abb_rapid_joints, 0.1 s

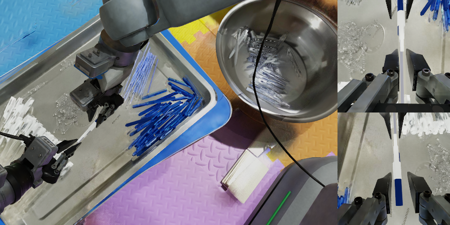R joints 34 76 -91 69 74 -18 -38, 551 120 73, 1 58 -82, 100 -1 1, 22. L joints -12 -38 56 -67 -38 3 71, 549 185 75, 0 -68 -73, -100 0 -1, 11. Camera 324 125 734, 15 -20 -97, -78 -63 1
T_ROB_R: MoveAbsJ [34.2,75.5,-90.6,69.4,73.7,-18.4,-38.4], vmax, fine, tool0;
T_ROB_R: g_MoveTo 22.1;
T_ROB_L: MoveAbsJ [-12.0,-38.4,55.9,-67.2,-38.4,3.0,70.8], vmax, fine, tool0;
T_ROB_L: g_MoveTo 10.7;

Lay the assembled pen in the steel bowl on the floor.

T_ROB_R: MoveAbsJ [32.6,75.0,-89.9,69.1,74.1,-16.2,-38.1], vmax, fine, tool0;
T_ROB_R: g_MoveTo 0.0;
T_ROB_L: g_MoveTo 0.0;
